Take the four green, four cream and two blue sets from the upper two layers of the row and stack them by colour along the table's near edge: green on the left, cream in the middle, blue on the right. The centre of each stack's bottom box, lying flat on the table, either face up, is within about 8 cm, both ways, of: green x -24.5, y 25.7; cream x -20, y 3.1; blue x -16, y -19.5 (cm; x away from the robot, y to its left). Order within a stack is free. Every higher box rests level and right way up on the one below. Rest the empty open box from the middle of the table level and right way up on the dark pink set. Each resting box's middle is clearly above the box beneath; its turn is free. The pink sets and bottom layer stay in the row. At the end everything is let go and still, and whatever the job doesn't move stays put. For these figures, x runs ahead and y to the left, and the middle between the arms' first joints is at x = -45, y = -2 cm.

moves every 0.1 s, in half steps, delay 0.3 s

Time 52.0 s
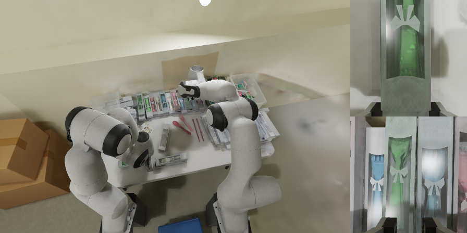C557 R522770465490600498597510522024e557666364 L455782358499600499480501598037e437631324

L503512506
L500508502
hold
L498496500
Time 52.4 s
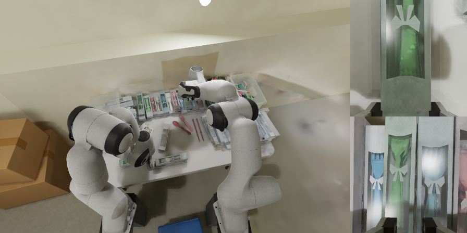C557 R522770465491600497597510522024e557666364 L456784360499600500480500598037e438632326

L498494500
L498492500
L498494500
L498494500
